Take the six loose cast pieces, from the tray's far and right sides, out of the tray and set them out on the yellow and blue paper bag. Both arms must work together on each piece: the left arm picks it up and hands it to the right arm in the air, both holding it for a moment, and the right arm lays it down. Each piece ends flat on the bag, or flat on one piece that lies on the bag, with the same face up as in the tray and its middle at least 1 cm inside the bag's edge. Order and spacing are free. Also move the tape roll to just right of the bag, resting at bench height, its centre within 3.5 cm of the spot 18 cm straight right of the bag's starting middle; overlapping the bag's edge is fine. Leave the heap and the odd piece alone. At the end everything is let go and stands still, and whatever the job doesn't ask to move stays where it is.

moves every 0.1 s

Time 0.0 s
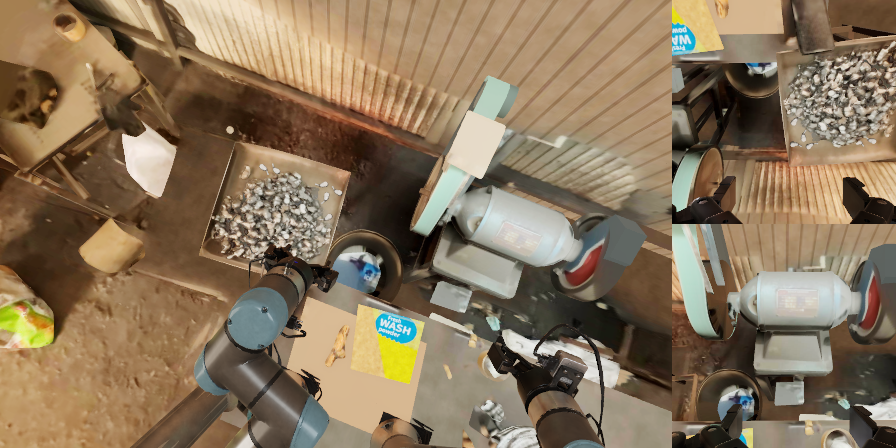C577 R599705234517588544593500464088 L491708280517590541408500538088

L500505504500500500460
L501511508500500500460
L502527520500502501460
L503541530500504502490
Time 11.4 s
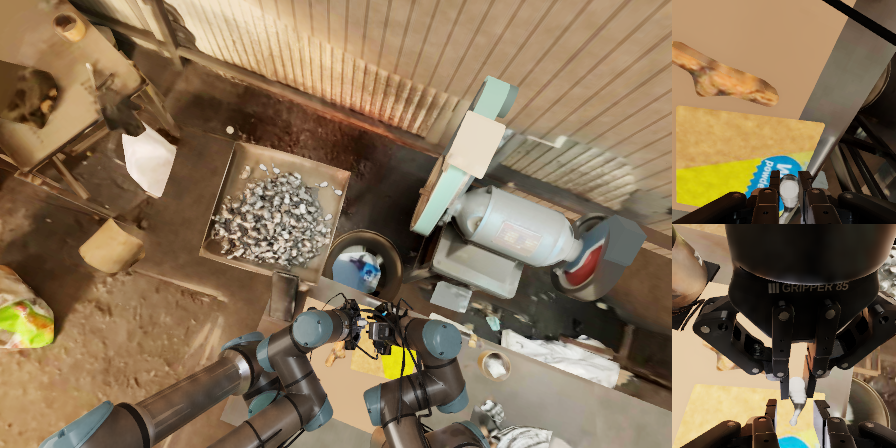C577 R529779241460591506507496600034 L524782242541591500500500600018

R500500500500500500466
R500499500500500500466
hold
R500499500500500500477
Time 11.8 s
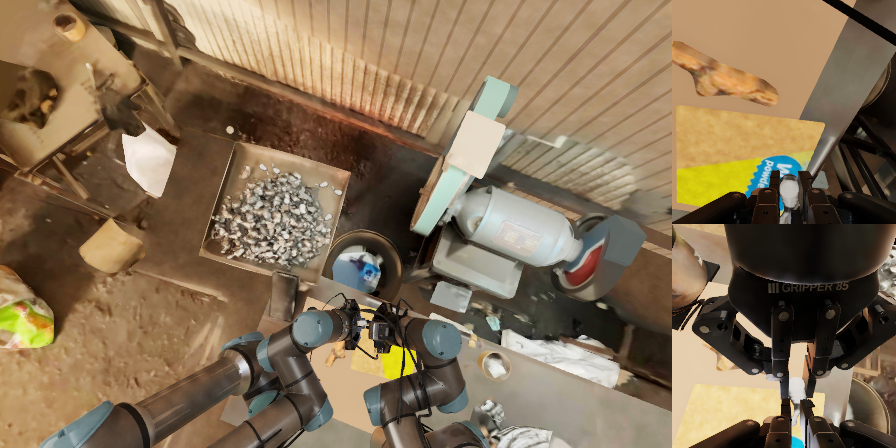C577 R529779241460591506507496600011 L524782242541591500500500600018

R500500500500500500490
R500500500500500500490
R500500500500500500490 L500500500500500500514
L500500500500500500509
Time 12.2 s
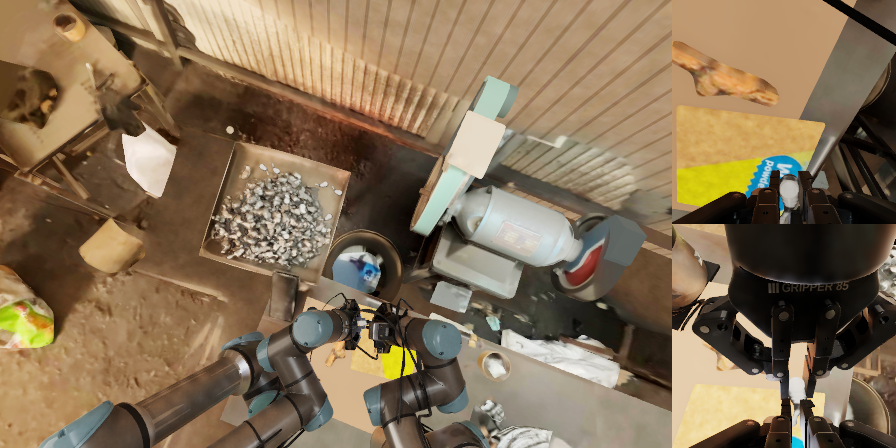C577 R529779241460591506507496600011 L524782242541591500500500600018

L494497500500500500509
L488493500500500500509
L479488504500500500506
L472484507
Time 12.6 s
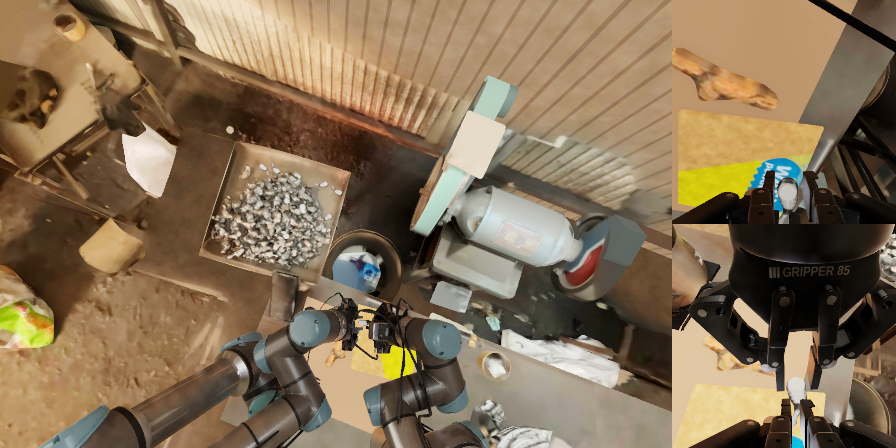C577 R529779241460591506507496600011 L522781242540591500500500600027

R500502499 L470486520502504500500
R500506497500499500490 L469489532503508501500
R501512492498493502490 L471494551509523503500
R501517488496487503490 L472500566514536506500
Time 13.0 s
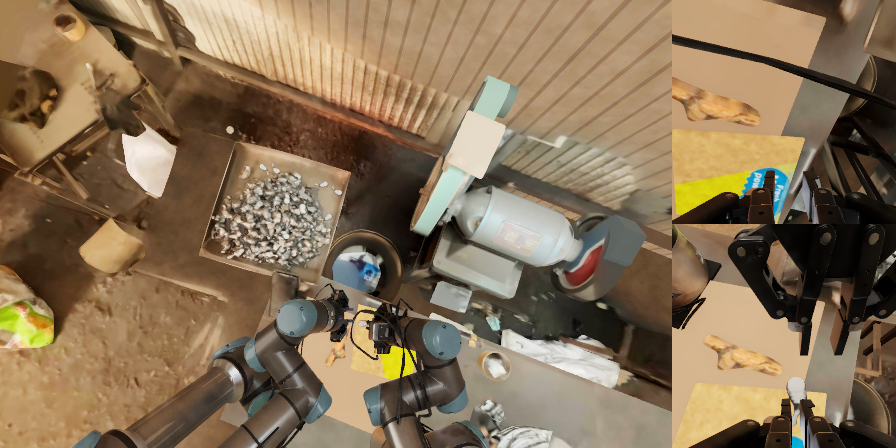C577 R529780240459591505505497600011 L515778249539592500508496600027

R502523483493476507490 L475505579520554508500
R502528480491468510490 L477509588525567510500
R502530479491460515490 L480512590526577511500
R502532478490455519490 L481513593527585512500
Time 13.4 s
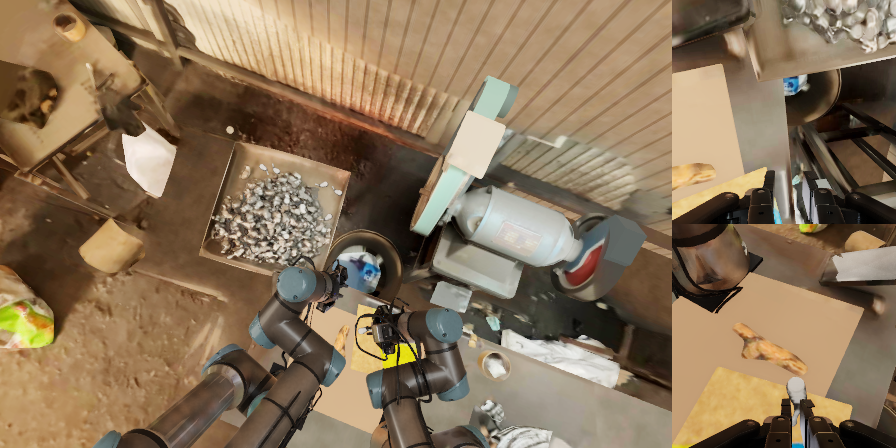C577 R530787236454588488480503598011 L510779267533594500550482585027

R502532479491457522490 L482514594527592513500
R502532480492460523490 L482515596527598513500
R502531483494468521490 L482516598525604514500
R501530486495475518490 L482516600524609514500
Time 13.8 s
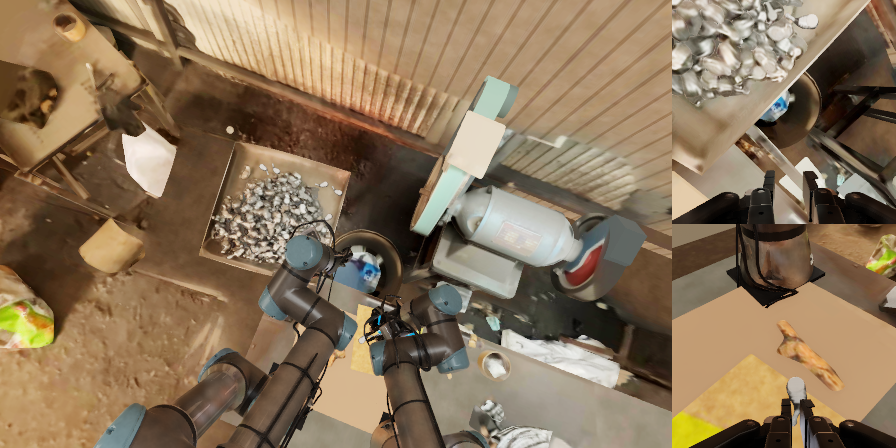C577 R530795231447578465448503585011 L507781284525597500589477539027

R501529489497484512490 L481517604522614515500
R501528491498491508490 L480518609520618515500
R501523494499495504490 L479519616517622516500
R501519495499498502490 L478521624515626516500
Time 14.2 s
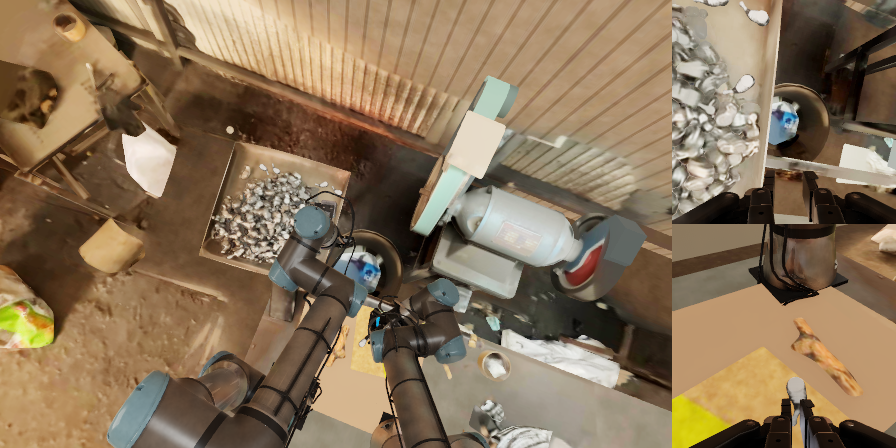C577 R530800229445573459439500579011 L505783299517598500597483483027

R500513496 L476524631512624516500
R500508498 L475527637509621516500
R500505498 L474532637506603514500
R500503499 L474538636504585512500
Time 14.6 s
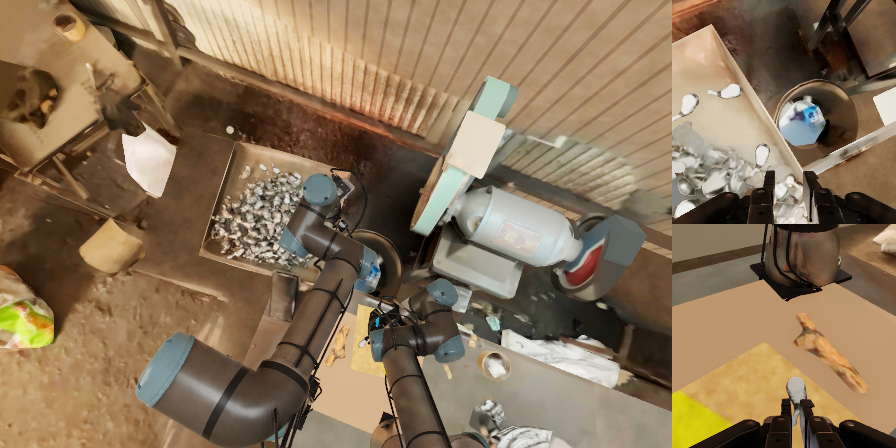C577 R530803228445572458439500579011 L501787321507600500562496422027

L475545624502567509500
L477550608501548507500
L481546580500531504500
L486538552500517502500
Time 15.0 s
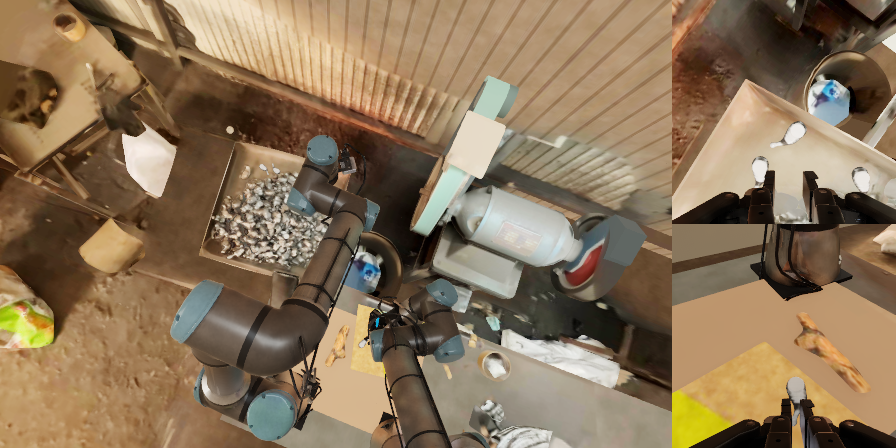C577 R530804228445572458439500579011 L497797347501600500522500402027

L491525529500508501500
L495515516500504500500
L497508508
L499504504
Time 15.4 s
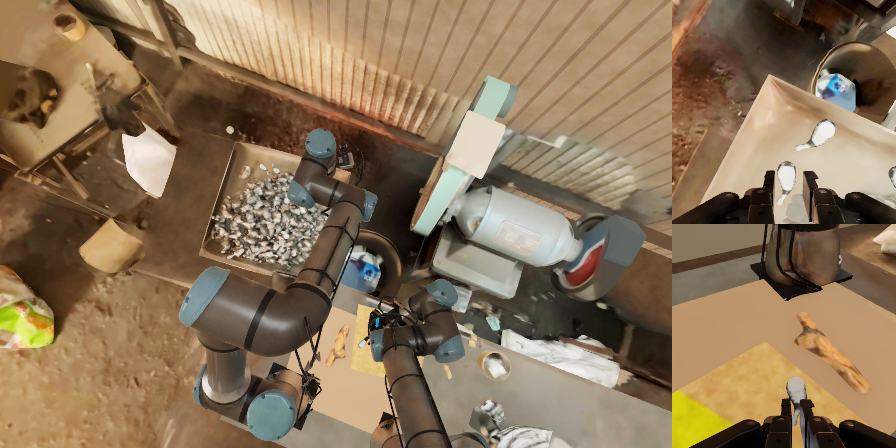C577 R530804228445572458439500579011 L495801352500600500517500401027

L499502502
hold
hold
hold
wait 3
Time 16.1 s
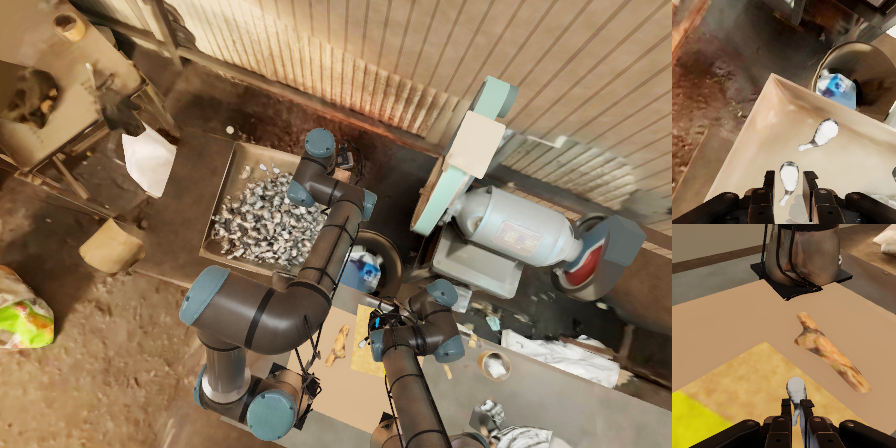C577 R530804228445572458439500579011 L495802353500600500516500401027

R500499500500500500524 L501504500
R500499500500500500524 L502508500
R500499500500500500524 L502508499
R500499500500500500524 L502511499
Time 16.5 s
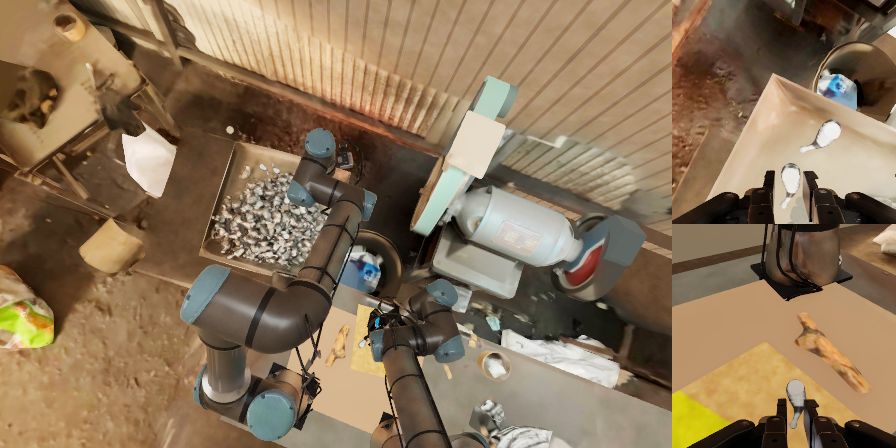C577 R530804228445572457439500579025 L495803353500600500516500401027

R500500500500500500517 L502513498
L501515498
L501513499
L501510499
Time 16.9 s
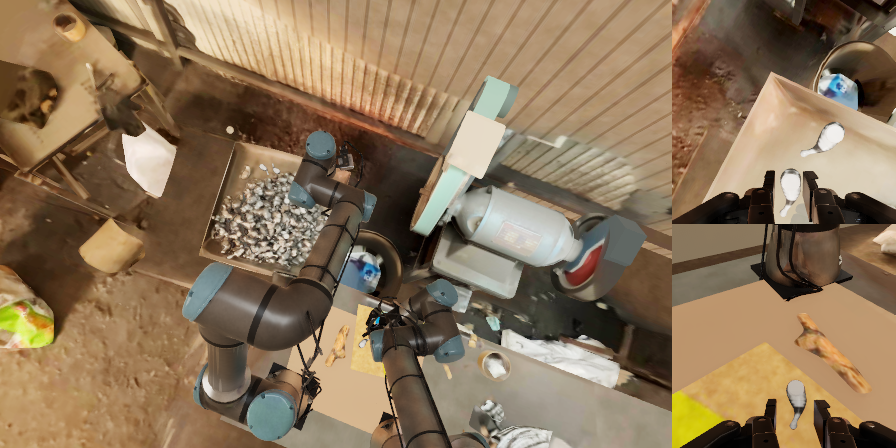C577 R530804228445572457439500579035 L495806353500600500516500401027

L500507499
L500504499
L500503498
L500502498
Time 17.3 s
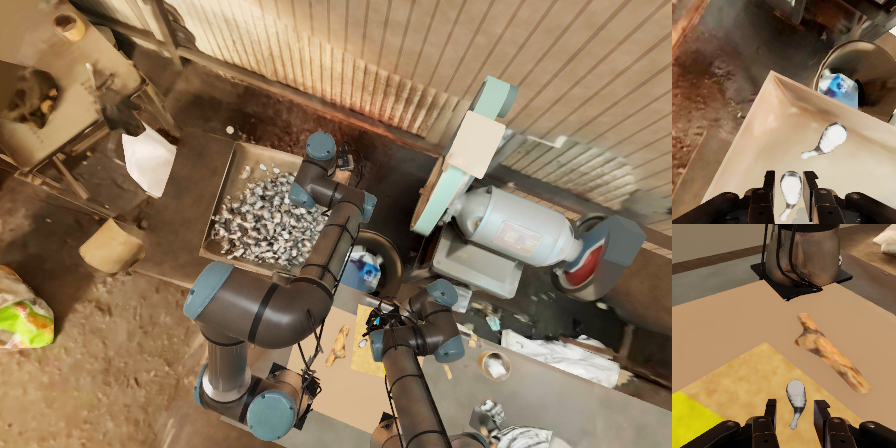C577 R530804228445572458439500579035 L495807353500600500516500401027

hold
hold
hold
L500499500500500500474
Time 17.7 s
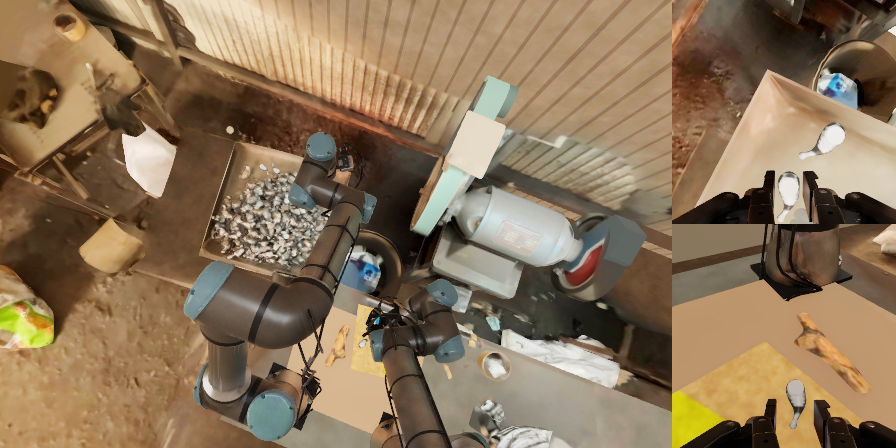C577 R530804228445572458439500579035 L495807353500600500516500401027

L500498501500500500474
L500498501500500500474
hold
L500498501500500500482
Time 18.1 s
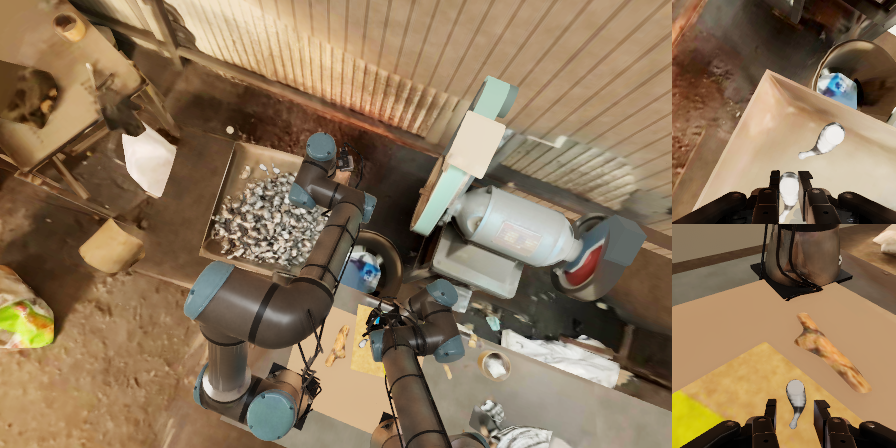C577 R530804228445572457439500579035 L495807353500600500516499401018

L500498501500500500482
L500499501500500500482
hold
R502497502 L500493499
R503493503 L500487498
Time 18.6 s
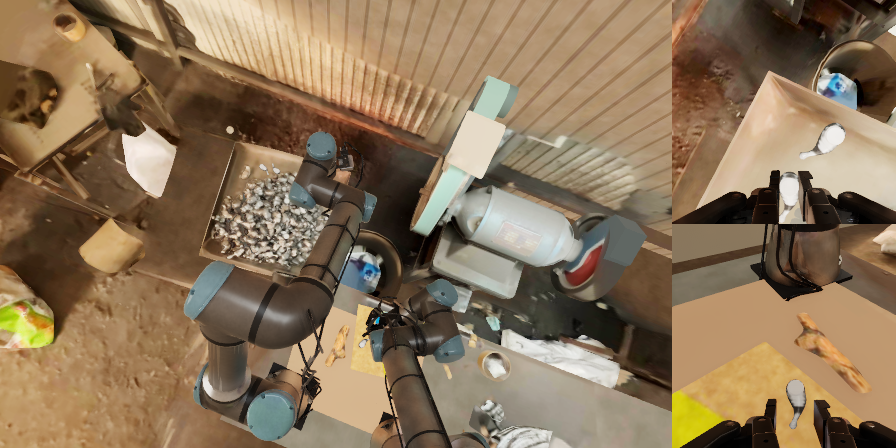C577 R530804228445572457439500579035 L496807353500600499516499401018

R507486506501501500500 L499474495
R511479509501502499500 L499462493
R512474511502506495500 L498458484501495500490
R513471512502511492500 L498456476501490499490
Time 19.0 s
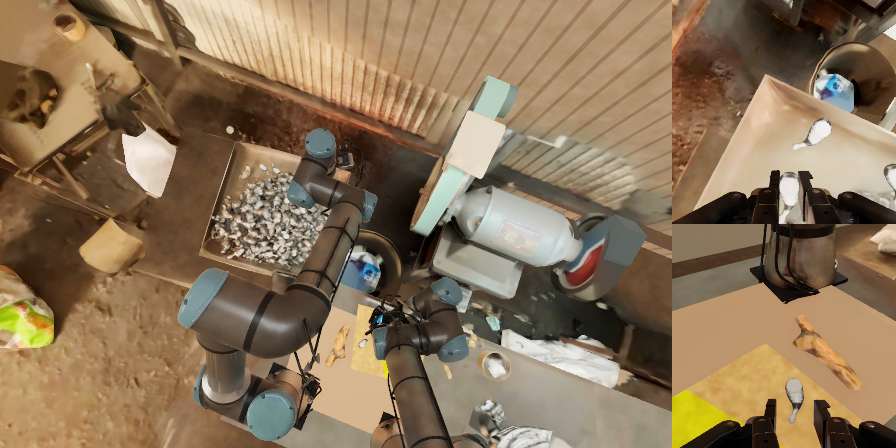C577 R532799230445573459440500580035 L495799351500600500518500402018

R511469513503516488500 L496460460500478497490
R510468513504521486500 L494465447499468496490
R507466514505526484500 L493471432498453493490
R505464514506531483500 L492475421497440492490
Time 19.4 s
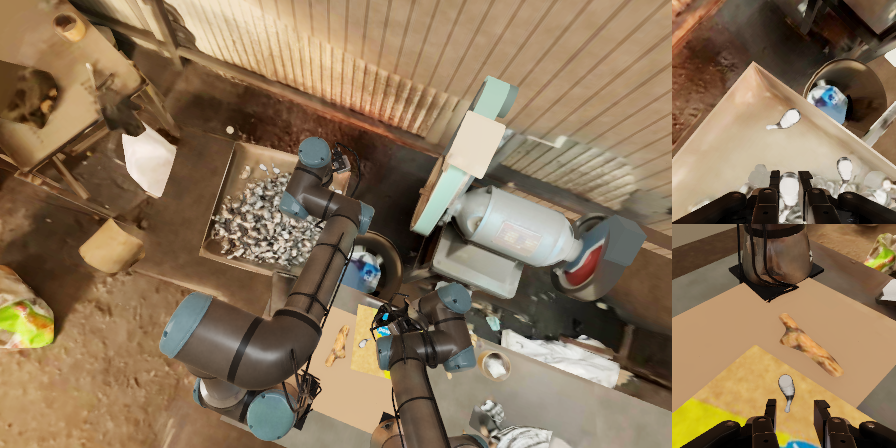C577 R535792233448580470454504589035 L494790340503600500541498409018

R502462515507534483500 L491481414495429490490
R500460515508537484500 L491485410493421489490
R499460514509536486500 L493489409490417489490
R497460514509535488500 L495492410488415488490
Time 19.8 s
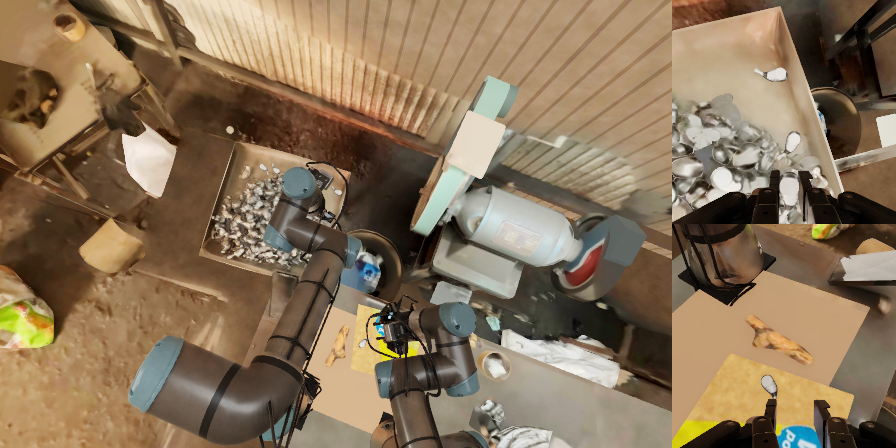C577 R535782237454588489482503598035 L492785319512599500586489451018

R497463512508529491500 L499493412486414488490
R496466511507524494500 L503494413484413488490
R497473509505516496500 L509495415481414488490
R497479507503510498500 L514496415479415488490
